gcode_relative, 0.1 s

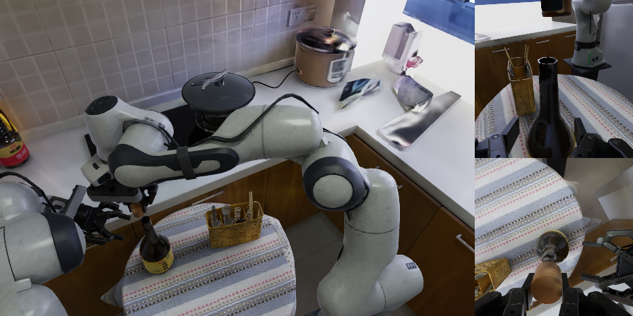R 424 131 362, -4 3 -100, 39 92 1, 34. L 460 192 233, -40 -84 -37, -90 43 1, 68. Camera -168 61 1145, 63 -24 -74, -36 -93 0

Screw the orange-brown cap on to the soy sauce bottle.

T1 G91 G1 X0.0 Y0.0 Z0.0 A0.0 B0.1 C0.1 S0.0
T2 G91 G1 X0.1 Y-0.3 Z0.4 A-0.1 B0.1 C-0.1 S67.9
